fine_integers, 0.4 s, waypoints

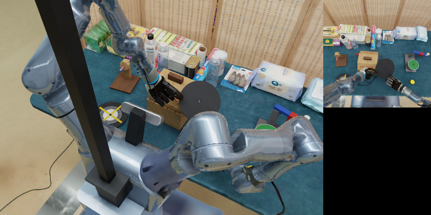R 321 -108 166, 67 47 58, 47 34 -82, 5, tips -14 100 106, -34 108 136, -40 79 99, -55 78 85, -68 79 71. L 334 -20 212, 15 -94 -31, 48 34 -81, 18, tips -7 99 114, 12 114 144, 17 79 86, 33 80 75, 51 81 70. Camera -310 -278 963, 58 31 -76, 47 -88 0
32107,-10806,16591,-8746,4604,-8811,546,-1369,10031,10562,-3416,10835,13605,-3978,7855,9860,-5457,7771,8463,-6823,7915,7058,33446,-1954,21191,4387,22074,-15364,1838,-660,9862,11377,1156,11357,14431,1670,7932,8645,3285,8024,7514,5120,8082,7042

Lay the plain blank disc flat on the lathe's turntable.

32385,-12180,16477,-8910,5116,-9094,0,-1400,10012,10644,-3419,10853,13614,-3972,7853,9848,-5455,7770,8460,-6823,7915,7058,32837,4093,21821,5622,22196,-15245,3281,-629,9794,11544,1169,11547,14504,1670,7932,8645,3284,8025,7511,5120,8082,7040
